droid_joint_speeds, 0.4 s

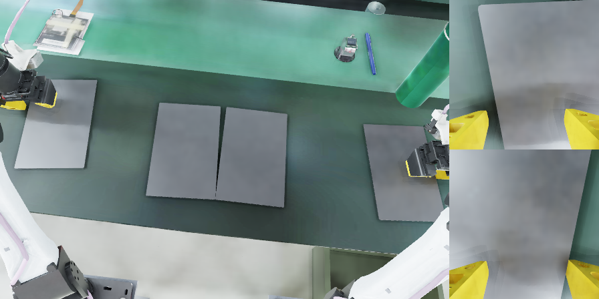R joints -38 127 97 -67 -6 -43, 322 -457 17, -3 15 -99, 9 -98 -15, 60. L joints 30 133 107 -67 8 24, 385 428 17, 2 -14 -99, 11 -98 14, 60. Camera 5 -11 709, 42 0 -91, 10 -99 5

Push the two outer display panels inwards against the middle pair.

[0.17, -0.19, -0.31, 0.15, -0.02, 0.20, 0.36, -0.14, -0.20, -0.33, 0.15, 0.00, -0.06, 0.36]
